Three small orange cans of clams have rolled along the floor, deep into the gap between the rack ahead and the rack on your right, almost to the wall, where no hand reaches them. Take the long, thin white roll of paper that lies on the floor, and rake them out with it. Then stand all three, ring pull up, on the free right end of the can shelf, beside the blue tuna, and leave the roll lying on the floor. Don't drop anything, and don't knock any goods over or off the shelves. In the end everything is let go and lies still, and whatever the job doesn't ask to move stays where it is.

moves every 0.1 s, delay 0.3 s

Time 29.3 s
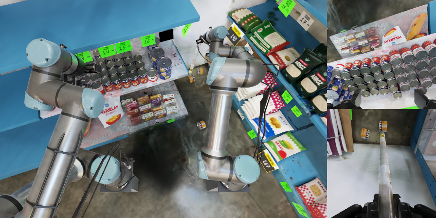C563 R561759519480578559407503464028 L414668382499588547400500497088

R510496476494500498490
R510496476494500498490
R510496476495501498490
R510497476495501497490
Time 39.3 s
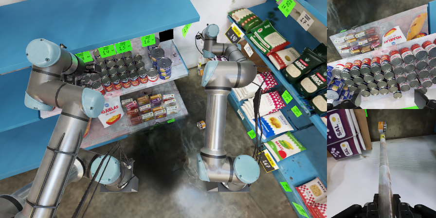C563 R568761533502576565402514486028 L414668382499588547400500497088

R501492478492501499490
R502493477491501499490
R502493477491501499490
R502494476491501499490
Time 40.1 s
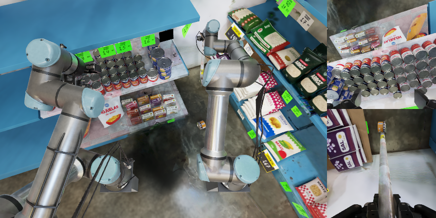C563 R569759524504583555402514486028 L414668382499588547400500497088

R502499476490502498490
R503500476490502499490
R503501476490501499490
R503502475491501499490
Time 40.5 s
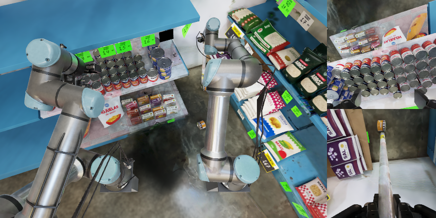C563 R570759518506587548402514486028 L414668382499588547400500497088

R503503475491501499490
R504504475491501499490
R504505476491501499490
R504506476491501499490
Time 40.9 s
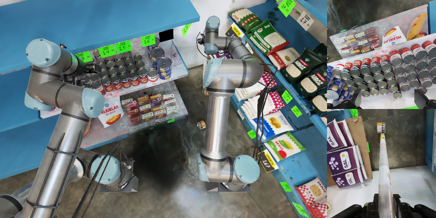C563 R570759512507591541402514486028 L414668382499588547400500497088

R504506477491502499490
R504506478491502499490
R504506479492502499490
R504506481493501499490
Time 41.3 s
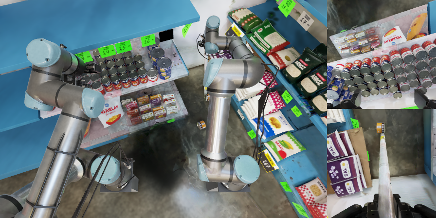C563 R571761507508594534402514486028 L414668382499588547400500497088

R504506483494501499490
R503505485494501499490
R503504487495501499490
R503503489496500499490
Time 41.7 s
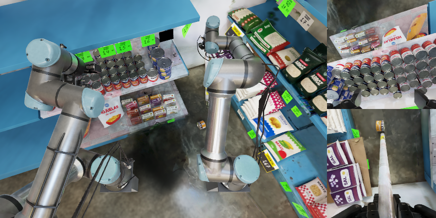C563 R572763502510596527402514486028 L414668382499588547400500497088

R502502491497500499490
R501484495
R501467498
R500443501
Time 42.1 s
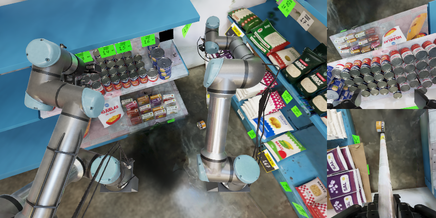C563 R573764499510597523402514486028 L414668382499588547400500497088

R499424505
R499421505
R499423505
R499442503
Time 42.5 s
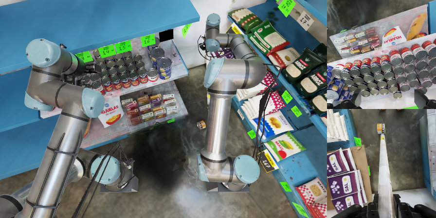C563 R573758498511597522402514486028 L414668382499588547400500497088

R500461502
R500477501
R500487500
R500494500
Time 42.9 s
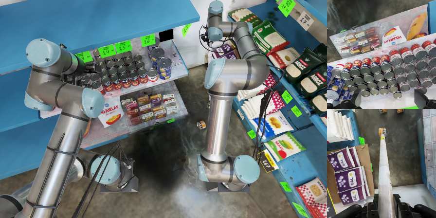C563 R573741499511597522402514486028 L414668382499588547400500497088

hold
hold
R500503500
R500504500
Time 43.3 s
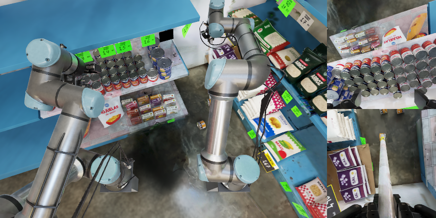C563 R573736499511597522402514486028 L414668382499588547400500497088

R500504500
R500504500
R500503500
R500502500
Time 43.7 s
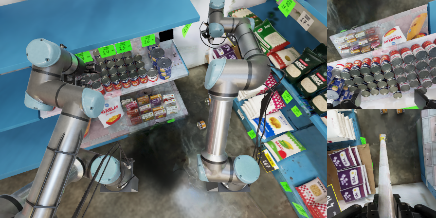C563 R573736499511597522402514486028 L414668382499588547400500497088

hold
hold
hold
hold
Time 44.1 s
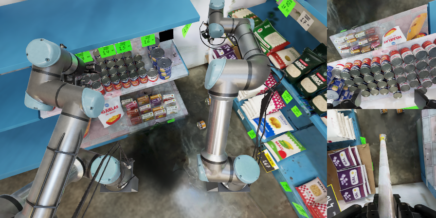C563 R573737499511597522402514486028 L414668382499588547400500497088

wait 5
R500501496499499501490
R501504486497496502490
R503508469493491504490
R505512448490485506490
R504517427487479509490
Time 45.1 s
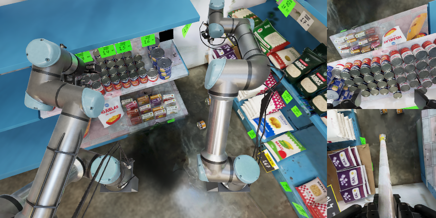C563 R573737499511597521402514486028 L414668382499588547400500497088

R502520406485474513490
R498523388484470517490
R493523375485468520490
R492518400489475517490
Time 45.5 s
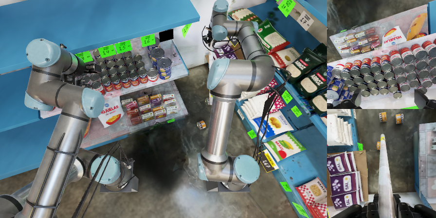C563 R574740489504599515404508474028 L414668382499588547400500497088

R487517395490475519490
R482516392492475520490
R477515384493475522490
R473514383495476523490
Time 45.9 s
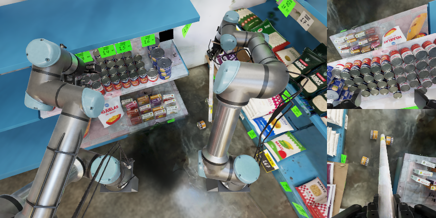C563 R573745462488599501413490452028 L414668382499588547400500497088

R472512391497478523490
R473510407499482520490
R478507430500487516490
R485504455500492510490
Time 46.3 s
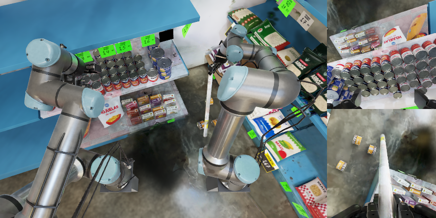C563 R568749436472596491428473436028 L414668382499588547400500497088

R491502474500496506490
R495501486500498503490
R498501493
R499501496
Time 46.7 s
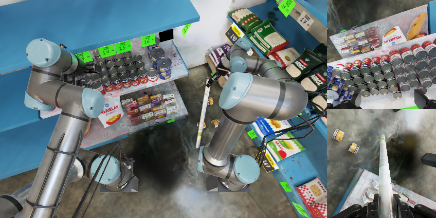C563 R563751418460591486441463428028 L414668382499588547400500497088

R500500498
hold
hold
hold
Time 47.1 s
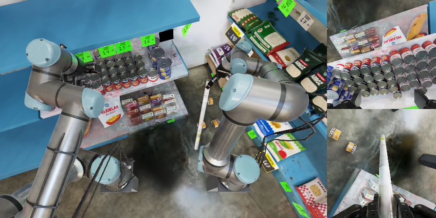C563 R562751415459590485442462428028 L414668382499588547400500497088

hold
R501502501499501500490
R503509504498504500490
R507520507496508500490
R513533512493513500490
R518548516490519500490
R523563518486524500490
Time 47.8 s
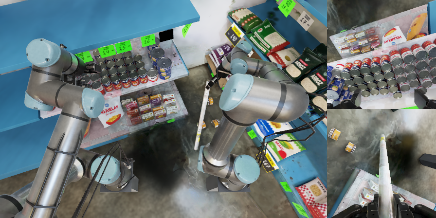C563 R562752415459590485442461429028 L414668382499588547400500497088

R528577518483529501490
R531591517480534501490
R534604513477538501490
R535615508475541501490
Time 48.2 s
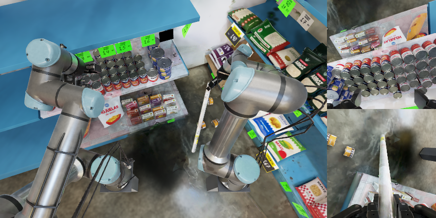C563 R566762418456589484432456441028 L414668382499588547400500497088

R534625501473544500490
R525599498478534500490
R523604491477536500490
R521610484475537501490
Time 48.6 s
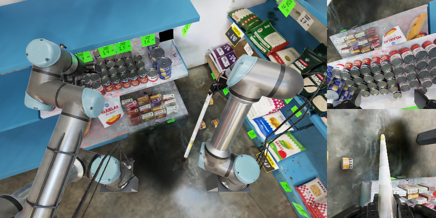C563 R574785422451585483419448472028 L414668382499588547400500497088

R519623475471541501490
R514599478477533501490
R510605470475535501490
R505608462473536501490
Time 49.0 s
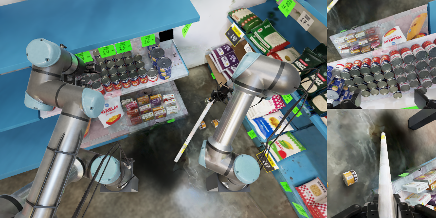C563 R580811420445582482416446509028 L414668382499588547400500497088

R500616452470540501490
R498592460476532501490
R493593454474533501490
R488592449474533502490
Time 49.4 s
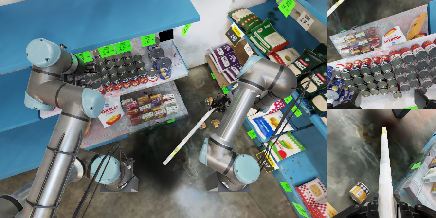C563 R583837413439577482425451545028 L414668382499588547400500497088

R482595442472534502490
R476595437470535503490
R472589436471533503490
R469579438472531503490
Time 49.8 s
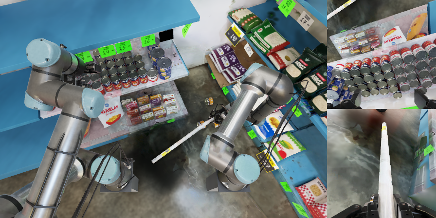C563 R582860402433573484443464573028 L414668382499588547400500497088

R468568443475527503490
R470556451479523502490
R474543460483518502490
R480531471488513501490
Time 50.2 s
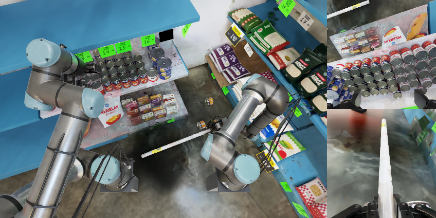C563 R576881387428568487467483593028 L414668382499588547400500497088

R487520481492508501490
R492512489495505500490
R496507494498503500490
R498504497
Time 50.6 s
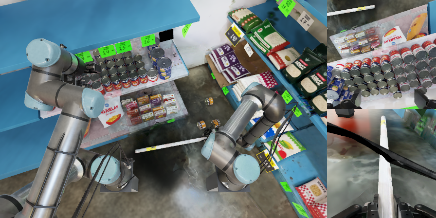C563 R570892377425565489483497598028 L414668382499588547400500497088

R499502499
hold
hold
hold
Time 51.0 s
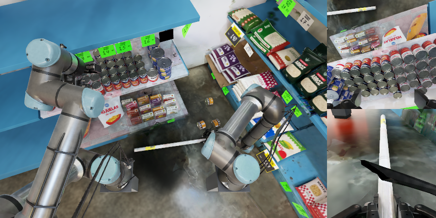C563 R569894376424564489486500599028 L414668382499588547400500497088

hold
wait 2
R500500500500499500540
R500500500500499500540
R500499500500499500540
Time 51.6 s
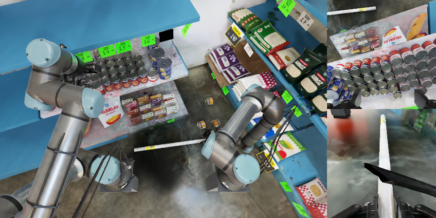C563 R569895375424564490486500599028 L414668382499588547400500497088

R500499500500500500540
R501498500500500500540
R501497501500500500540
R501486501500500500530
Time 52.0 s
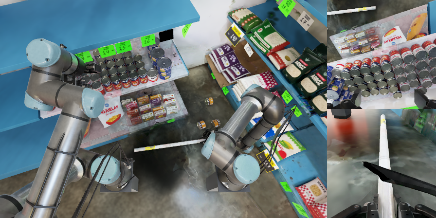C563 R569895375424564489486500599036 L414668382499588547400500497088

R501476500500500500520
R501463505501499495520
R502453509503499489513
R503455516504498482500
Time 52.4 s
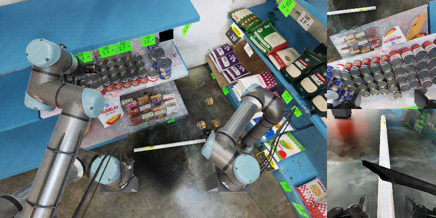C563 R569894375424564489486500599071 L414668382499588547400500497088

R503459521506497477500
R504464524507496474500
R504468526508496472500
R504470527508496471500
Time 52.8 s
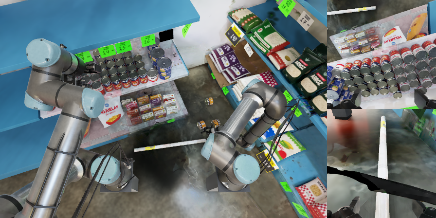C563 R569884377429570489484499599088 L414668382499588547400500497088

R504471528508496470500
R505472528508496470500
R505472529508496469500
R505471529508495470500
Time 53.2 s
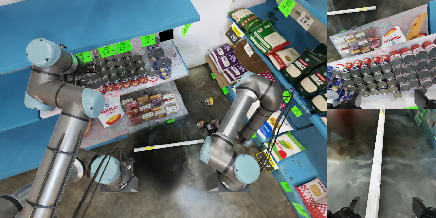C563 R570876383447585491480498598088 L414668382499588547400500497088

R505471529509495470500
R504473526508496473500
R503476523507496475500
R502482517505498482500
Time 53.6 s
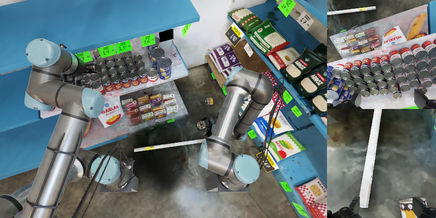C563 R571870389471595495475497597088 L414668382499588547400500497088

R501488511504499488500
R501493507502500494500
R501496504502500497500
R501498502
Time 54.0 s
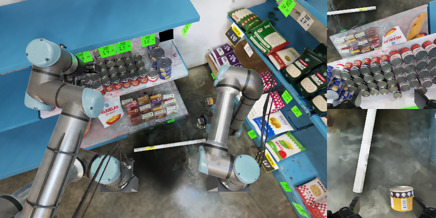C563 R572865395491600500471497596088 L414668382499588547400500497088

hold
hold
hold
hold
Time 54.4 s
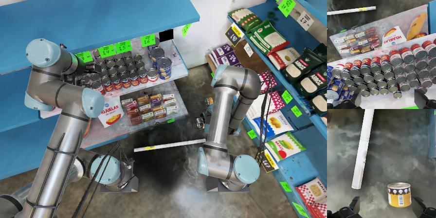C563 R572863396495600502471497596088 L414668382499588547400500497088

hold
hold
R500506502499499498500
R500518508500498491500
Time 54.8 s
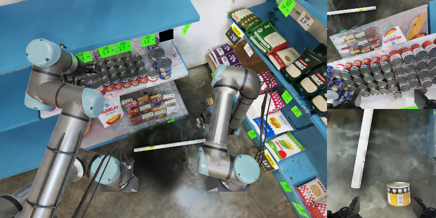C563 R572863396495600502471496596088 L414668382499588547400500497088

R499533517501496481500
R496545526504495472500
R492549533507494466500
R487546534510495466500
R486535529510496472500
R488523520508497480500
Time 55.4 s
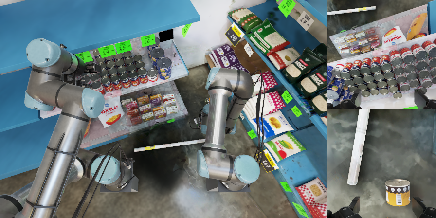C563 R572870400508600503468500595088 L414668382499588547400500497088

R492513512506498488500
R495507506503499494500
R498504503502499497500
R499502501
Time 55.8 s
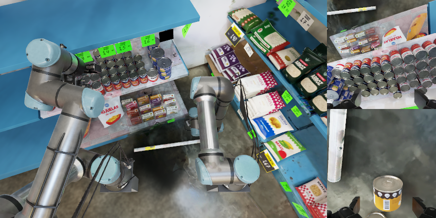C563 R570879407531594511465501594088 L414668382499588547400500497088

hold
hold
hold
hold
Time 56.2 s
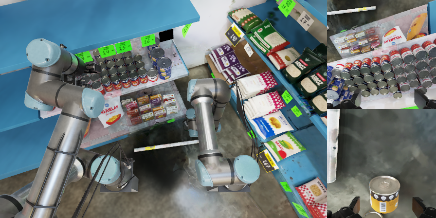C563 R569880408535593513464500593088 L414668382499588547400500497088

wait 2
R503504501
R506507502
R508512502
R510515503
R509517503
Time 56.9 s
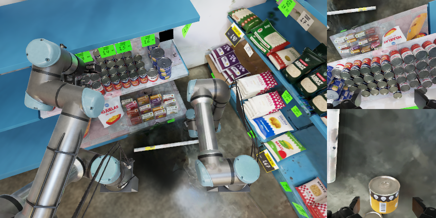C563 R569880408535593514464500593088 L414668382499588547400500497088

R509518503
R508519503
R508519503
R508520503
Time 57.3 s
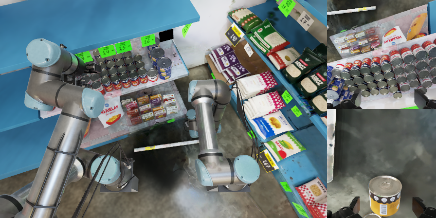C563 R571884408535593514464500593088 L414668382499588547400500497088

R507520503
R507520503
R507520502
R507519502
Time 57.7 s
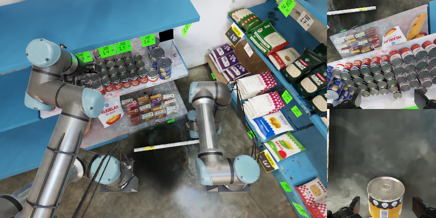C563 R573888409535593514464500593088 L414668382499588547400500497088

R507519502
R505514502
R504508502
R502504501500500500460
